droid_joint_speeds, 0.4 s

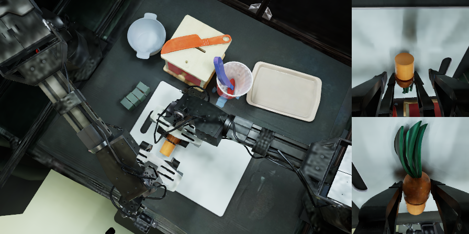R joints 1 37 -17 15 69 87, -72 41 26, -25 -1 -97, -1 -100 1, 37. L joints -25 26 -6 14 75 60, -129 46 68, 25 1 -97, -1 100 1, 62. Camera -106 11 705, 14 8 -99, 49 -87 0

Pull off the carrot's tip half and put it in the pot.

[0.00, 0.00, 0.01, 0.00, 0.00, 0.00, 1.00, 0.06, 0.04, 0.07, 0.02, -0.12, 0.03, 0.10]
